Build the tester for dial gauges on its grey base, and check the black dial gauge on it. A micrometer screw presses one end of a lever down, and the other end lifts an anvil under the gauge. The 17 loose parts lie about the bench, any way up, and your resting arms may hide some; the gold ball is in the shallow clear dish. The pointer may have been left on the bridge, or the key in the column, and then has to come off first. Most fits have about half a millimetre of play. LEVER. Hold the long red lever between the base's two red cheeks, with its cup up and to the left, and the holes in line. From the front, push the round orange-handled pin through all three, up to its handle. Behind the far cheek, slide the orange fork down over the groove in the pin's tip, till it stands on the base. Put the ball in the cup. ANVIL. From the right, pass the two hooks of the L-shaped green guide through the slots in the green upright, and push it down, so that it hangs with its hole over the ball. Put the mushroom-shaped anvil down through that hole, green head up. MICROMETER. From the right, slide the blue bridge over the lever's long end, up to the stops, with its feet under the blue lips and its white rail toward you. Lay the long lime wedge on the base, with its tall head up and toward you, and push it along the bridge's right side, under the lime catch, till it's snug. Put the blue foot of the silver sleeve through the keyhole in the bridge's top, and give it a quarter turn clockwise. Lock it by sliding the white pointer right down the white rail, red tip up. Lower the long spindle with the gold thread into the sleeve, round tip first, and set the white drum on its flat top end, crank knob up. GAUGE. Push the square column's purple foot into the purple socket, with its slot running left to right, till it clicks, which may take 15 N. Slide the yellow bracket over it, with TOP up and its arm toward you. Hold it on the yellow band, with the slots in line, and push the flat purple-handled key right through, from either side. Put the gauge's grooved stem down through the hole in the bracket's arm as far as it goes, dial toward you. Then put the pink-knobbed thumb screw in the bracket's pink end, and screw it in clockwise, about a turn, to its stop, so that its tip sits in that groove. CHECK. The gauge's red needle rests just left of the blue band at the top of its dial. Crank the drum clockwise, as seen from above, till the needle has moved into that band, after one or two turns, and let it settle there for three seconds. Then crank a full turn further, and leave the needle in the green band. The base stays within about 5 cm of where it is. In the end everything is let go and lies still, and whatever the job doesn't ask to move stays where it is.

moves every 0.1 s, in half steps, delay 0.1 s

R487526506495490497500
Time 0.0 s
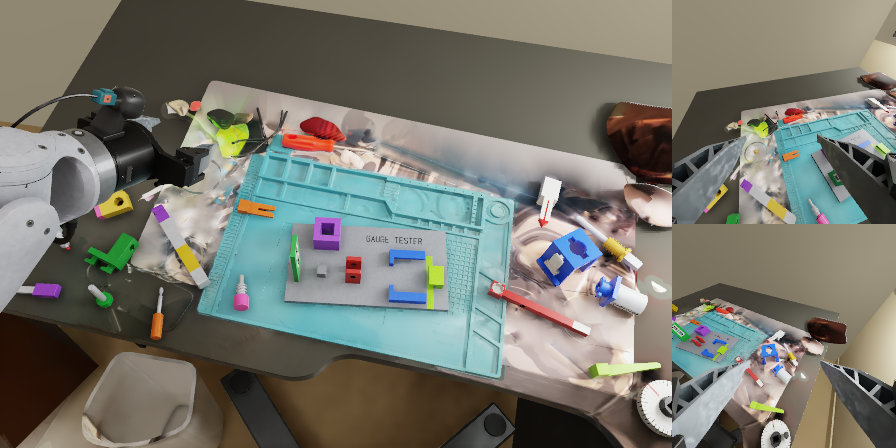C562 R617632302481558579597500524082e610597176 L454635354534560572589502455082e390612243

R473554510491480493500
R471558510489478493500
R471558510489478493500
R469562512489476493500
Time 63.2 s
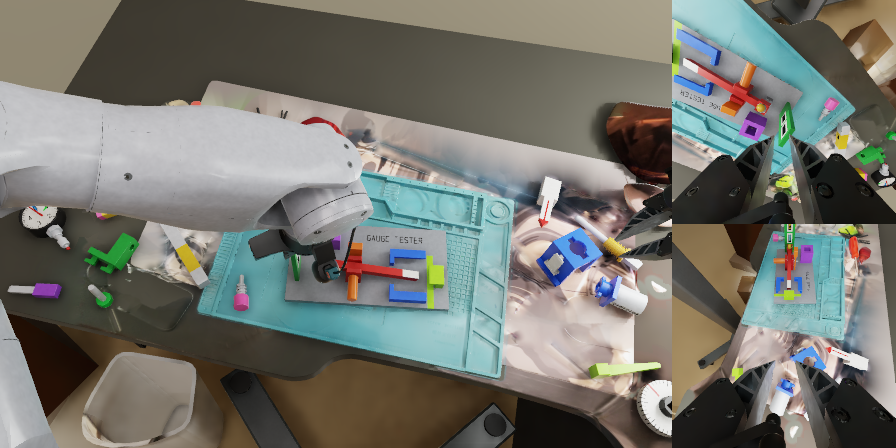C562 R592660325450586502506502600023e617580252 L482667335489597523411501454017e427569297

L420472505500480498515
L426480504500482498509
L452486503500488498500
L452498503500488500517
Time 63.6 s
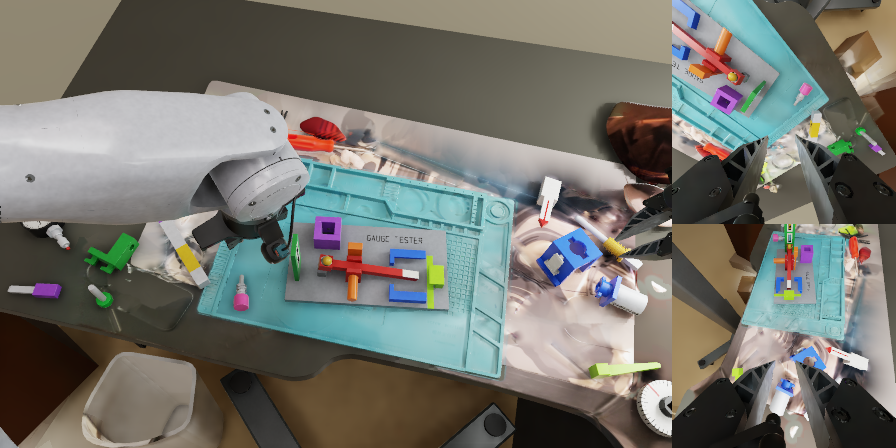C562 R592660325450586502506502600023e617580252 L468663336487597522417502444031e415568289

L438506503498486500517
L424510502498482500510
L448506503500486498500
L448506503500486498500
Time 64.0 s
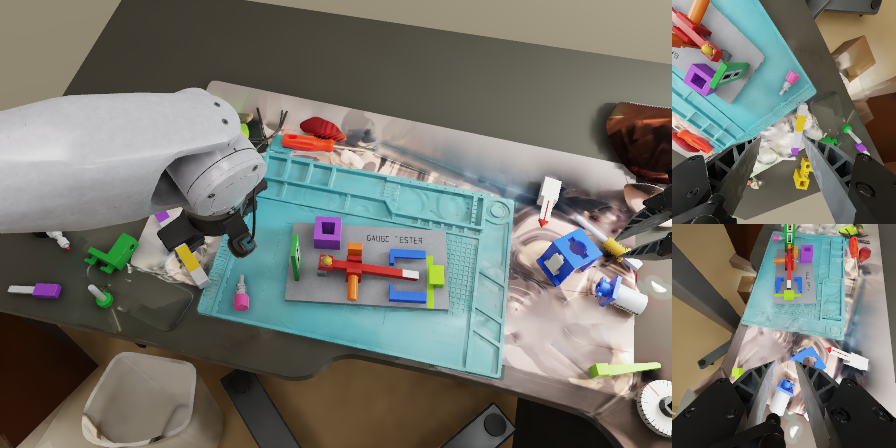C562 R592660325450586502506502600023e617580252 L456665336485597520423501436047e408570284

L436508505500484500500
L424510504498480500500
L450506503498486500500
L448506503500486500500
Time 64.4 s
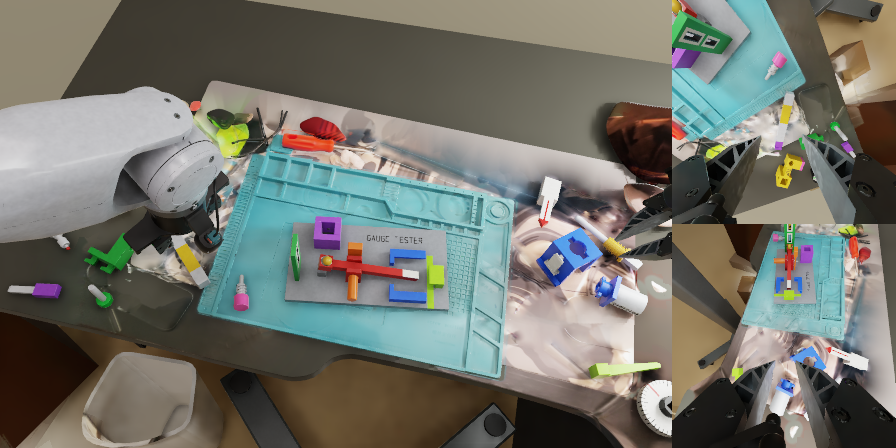C562 R592660325450586502506502600023e617580252 L445666337483597517431501428047e403572279

L438508504500486500500
L424510504500482500500
L448506503500486500500
L452516501500486498500
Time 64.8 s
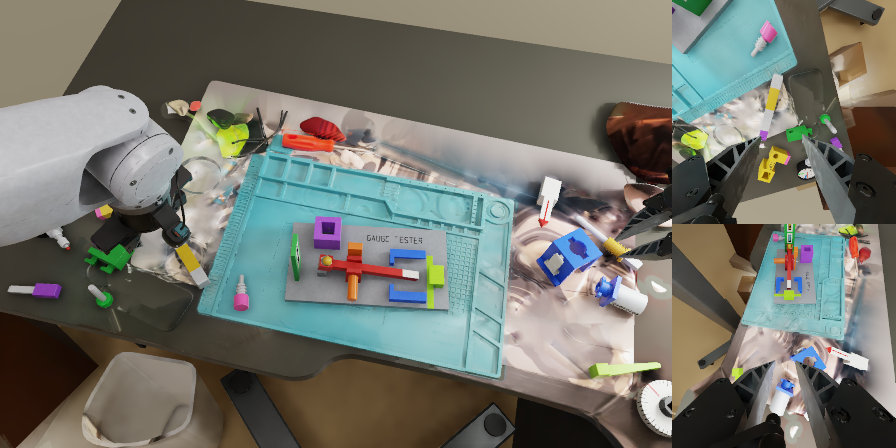C562 R592660325450586502506502600023e617580252 L432668338481597516438501421047e399575274

L444526504500486500500
L432536501500484500500
L456524500500488500500
L460532500498488500500
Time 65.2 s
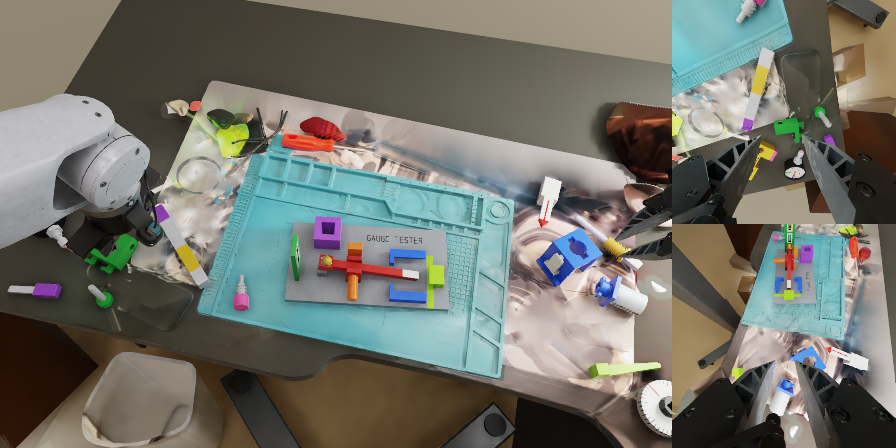C562 R592660325450586502506502600023e617580252 L422673339480597514446501416047e396578272

L454542504500488500500
L445550499498488500500
L461536497498490500500
L467528496498492500500
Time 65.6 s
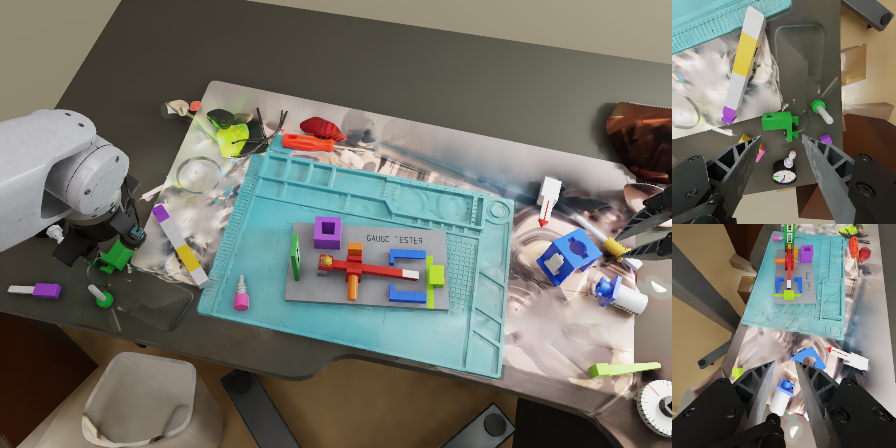C562 R592660325450586502506502600023e617580252 L413681340479597513452501412047e396580272

L472526500500492500500
L473526498500492500500
L478522499
L482516498500496500500
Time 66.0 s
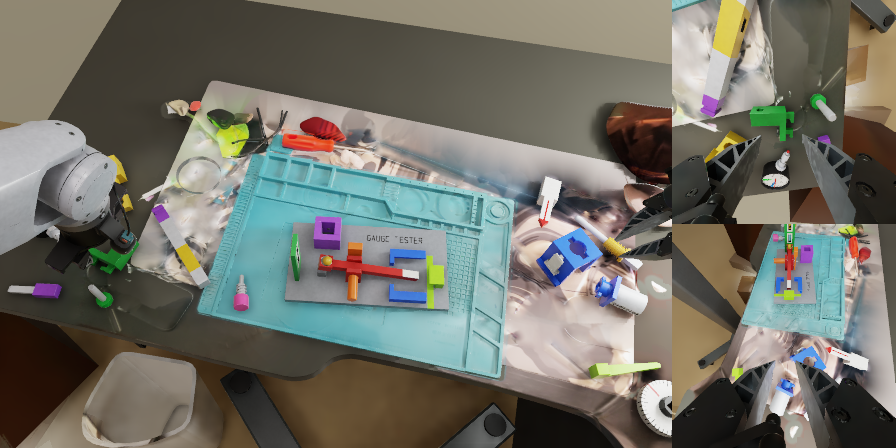C562 R592660325450586502506502600023e617580252 L408686340478597513456502410047e396582273

L486514498
L490512499498496500500
L490510499
L492508501500498500500
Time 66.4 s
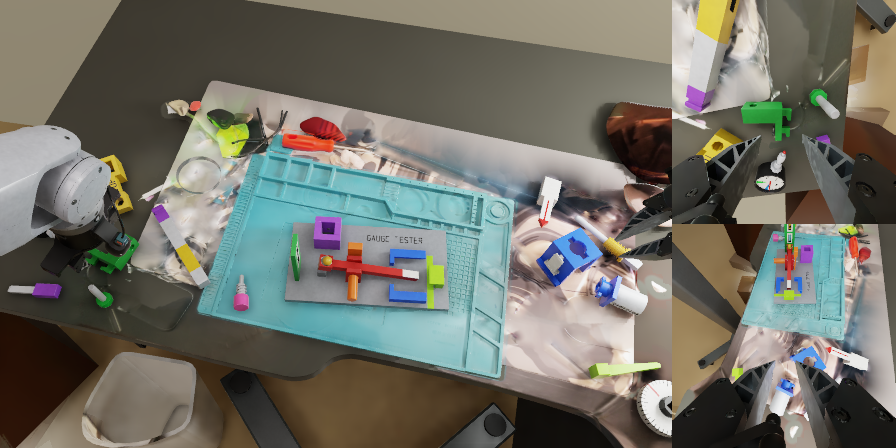C562 R592660325450586502506502600023e617580252 L405688340477597511458501409047e397582273

L492510499
L492508499500496498500
L495504497
hold
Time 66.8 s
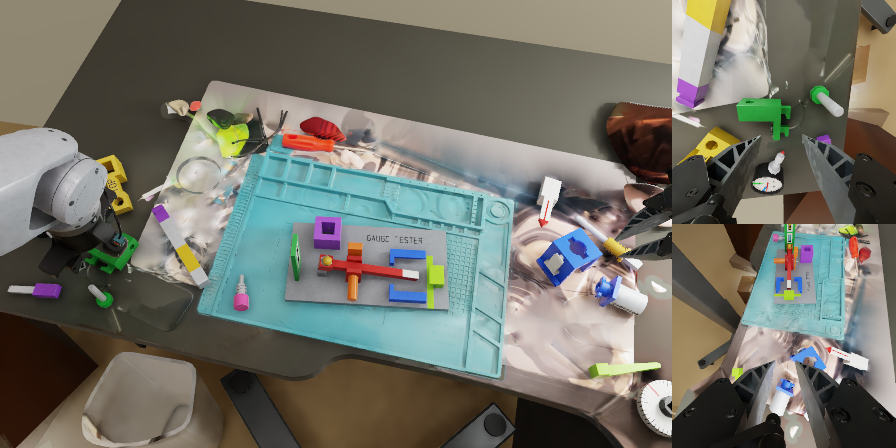C562 R592660325450586502506502600023e617580252 L404690340477597511460501408047e397583273

hold
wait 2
L497516505504504497496
L491530509505508495500
L482534504504508497500
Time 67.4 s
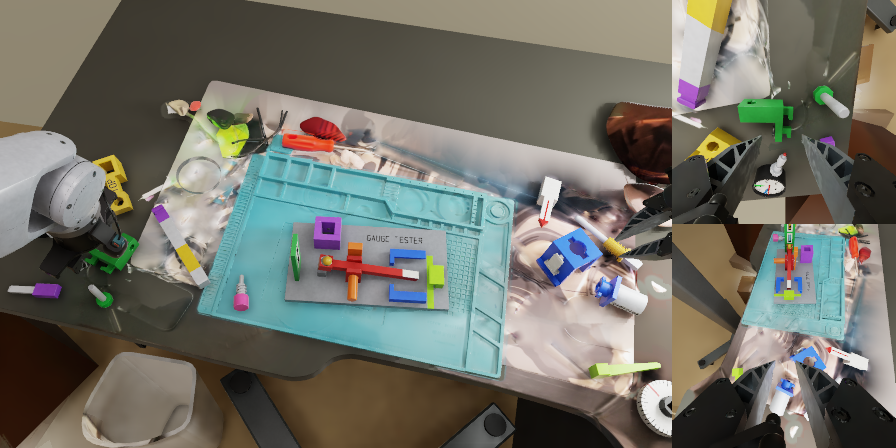C562 R592660325450586502506502600023e617580252 L404692342480597514457505410044e397583273

L486522500
L490518497
L494518501
L494518501500502500500
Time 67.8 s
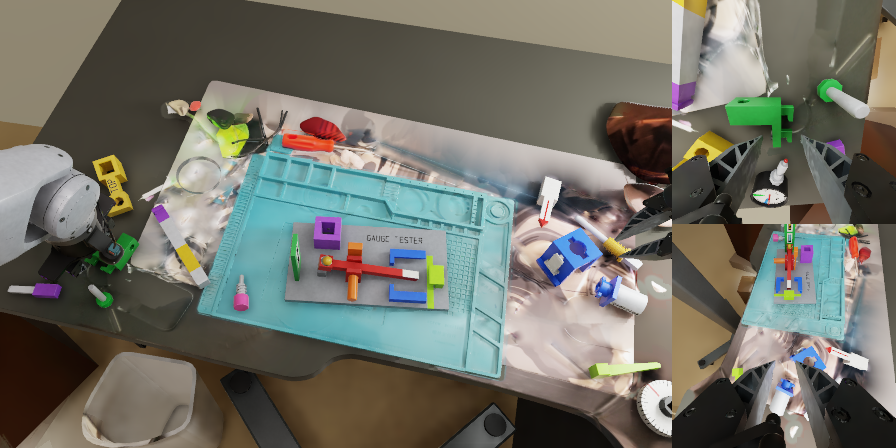C562 R592660325450586502506502600023e617580252 L401696342480597516456505410044e397585274

L496516501
L496514501
L496514501
L496514503
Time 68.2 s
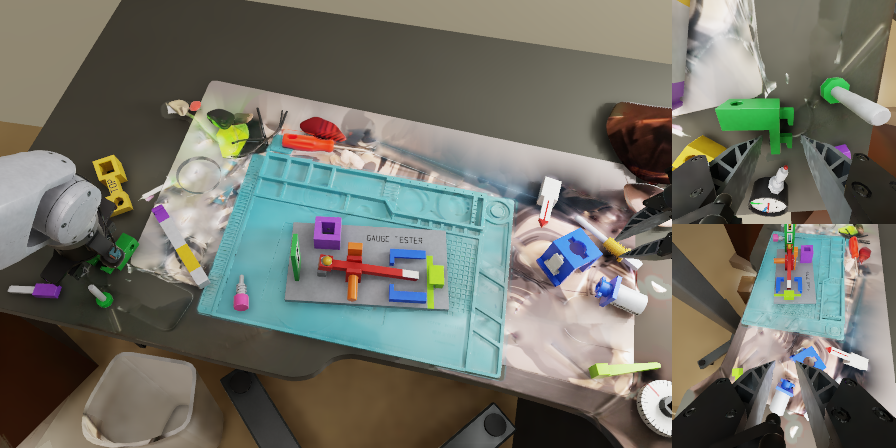C562 R592660325450586502506502600023e617580252 L401699342481597516455506411044e398585275

L496508503500500500460
L498502500500500500460
L500500502500500500470
L500500502500500500477
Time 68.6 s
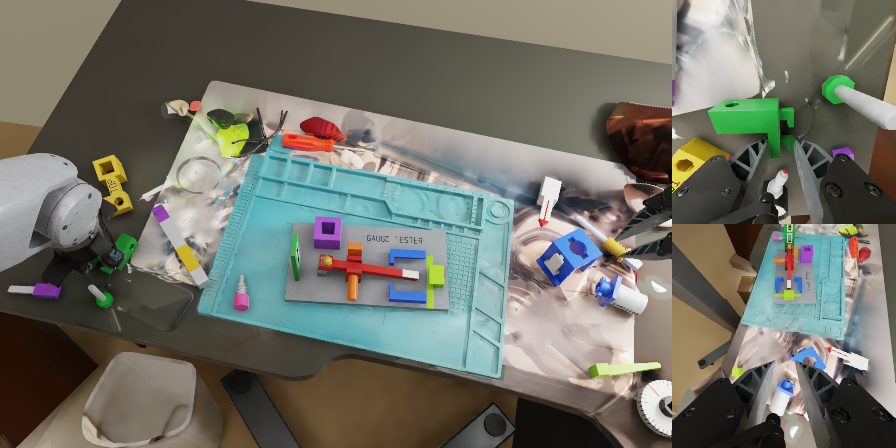C562 R592660325450586502506502600023e617580252 L400700342481597516455505411024e398586276

L500500502500500500477
L500500500500500500477
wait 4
R470496504505490505500 L506478499500500498490
R440492506509480509500 L510456499499502496490
R438492504507480509500 L511454505
R444494504507480509500 L533458502497502492490
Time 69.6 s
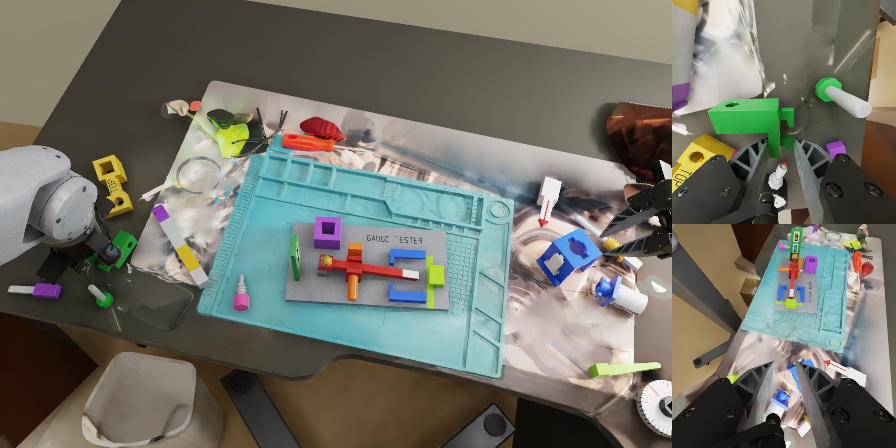C562 R584659326446584500496497600023e616580254 L402694342482597515455505411024e397584274

R444494506507480509500 L556460494492504487490
R438494506507480509500 L566456497492506483490
R458496504505486505500 L542470498494504489490
R458496504505486505506 L542472500495504491490
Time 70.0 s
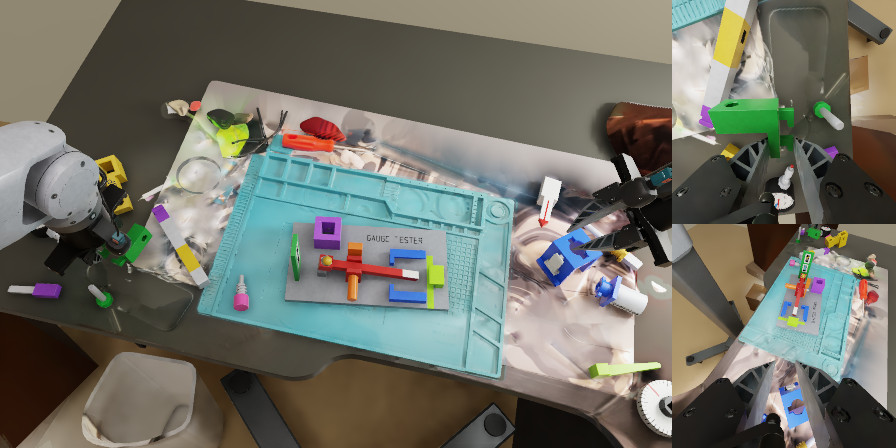C562 R575658327441581497484492598023e614580257 L412687340491599510452504412024e396582272

R448492505507482507506 L555470492492506487490
R438492504509480509500 L568462497492508483490
R458496504507486505500 L544472498494504489490
R458496502505486505511 L544474500495504491490
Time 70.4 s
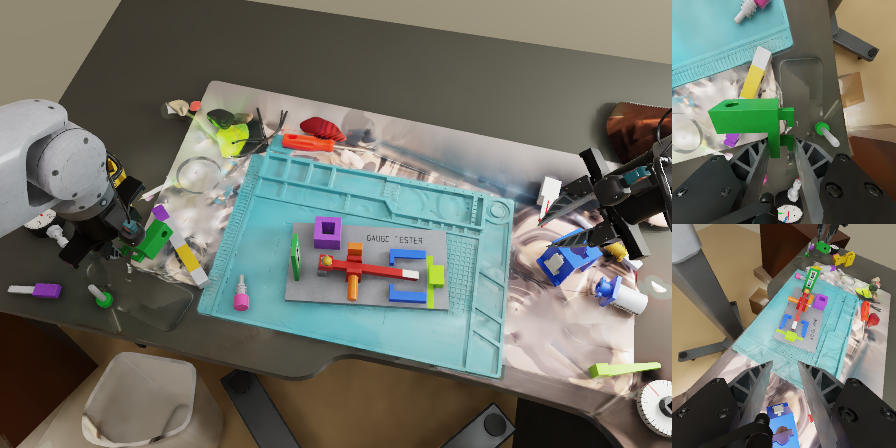C562 R565657328438578495474486595028e612580260 L422682339501600504450504414024e397581273

R448494505507482507511 L557472492490506485490
R438492506509480509507 L570464494490508483490
R458496504505486505500e483492521 L542476498495504491490
R460496503505486505500e481494523 L544480500495506491490
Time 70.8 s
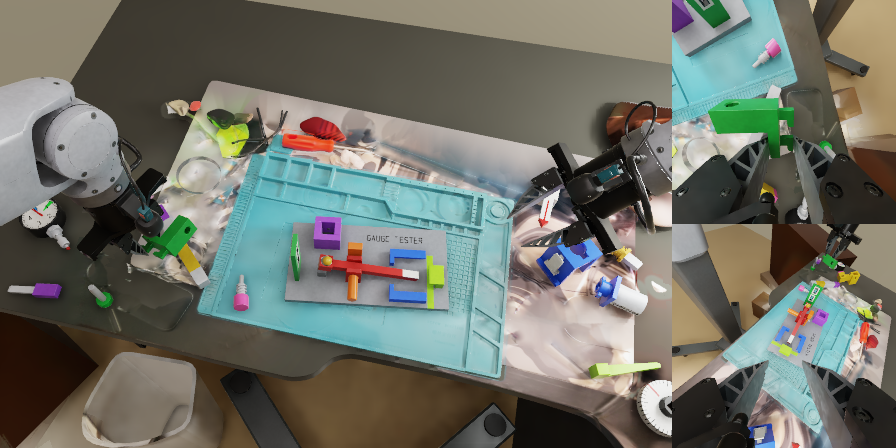C562 R555655329435575491464480591039e609580264 L433677337510599497447503415024e399579276

R452494507507482507500 L561482492490506485490
R441490508509480509500 L572478492490508483490
R460496503505486505500 L546486494492506489490
R460496503505486505500 L546486496492504489490
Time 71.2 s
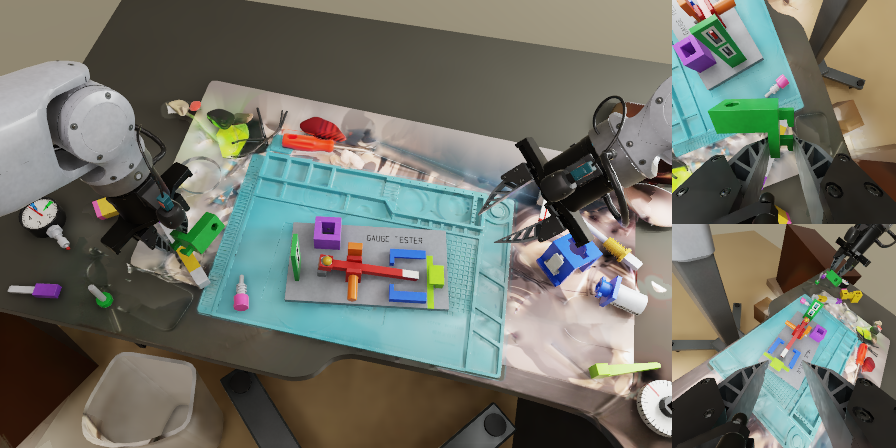C562 R547654330433573487454473585039e605580268 L445673335520598490443503418024e401578279

R450494507507484507500 L559484492490506485490
R438492506509480509500 L572482492490508483490
R458496504507486505500 L546488494492504489490
R460496503505486505500 L546488494492504489490
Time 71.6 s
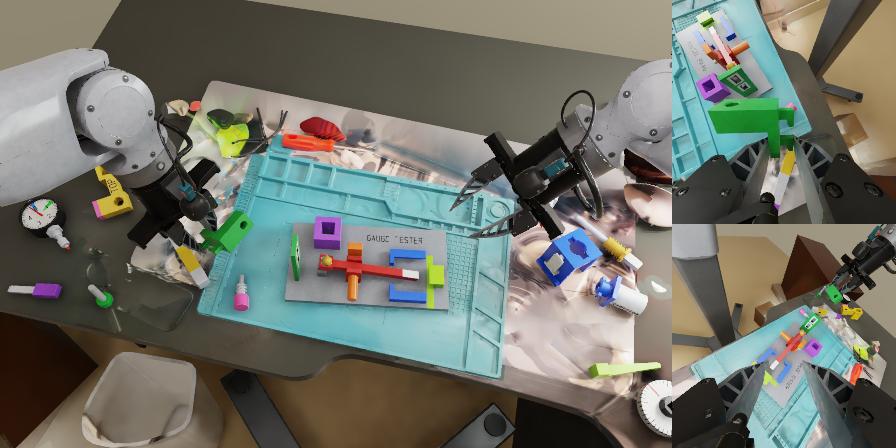C562 R537653331431571483447467578039e601581273 L457670334529594482441503419024e405578283

R452494507507482507500 L559484492490506485490
R438492506509480509500 L571480490490508483490
R458496504505486505500 L546488494492506489490
R458496504505486505500 L548492493492506489490
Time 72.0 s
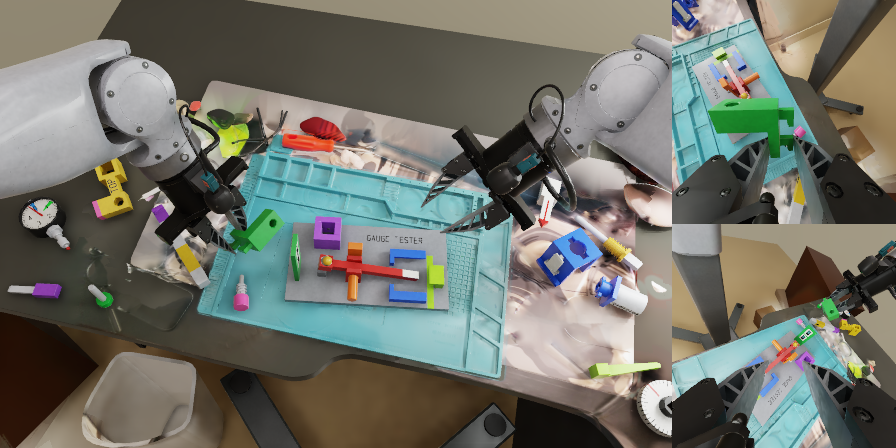C562 R528651332430568478440461569039e596583277 L468667332538589475438504422024e409578287

R450494507507484507500 L561494492490506485490
R438492506509480509500 L573492490488508484490
R458496504505486505500 L548496493490506489490
R480500501500494502500 L550500493492506489490
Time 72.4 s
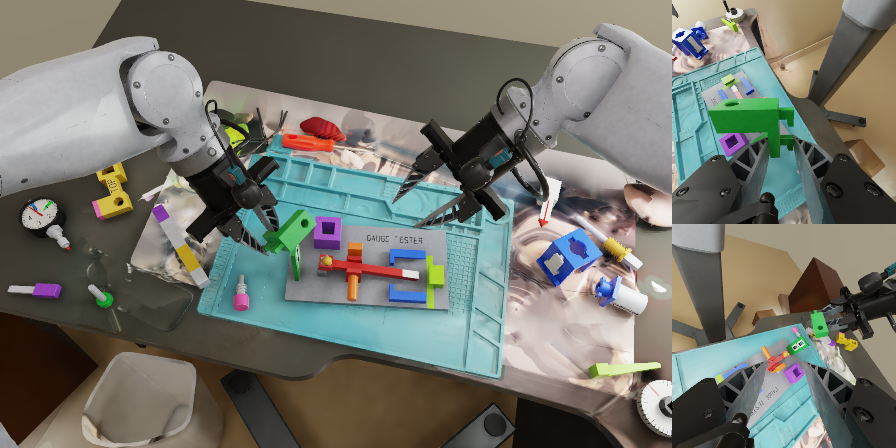C562 R519650333430566473434454560039e591584281 L480666330545583467435505424024e414580292

R496502501e502516500 L561502492490506485490
Re508516497 L571502488488506484490
L549502491492504489490
L539502493493504491490
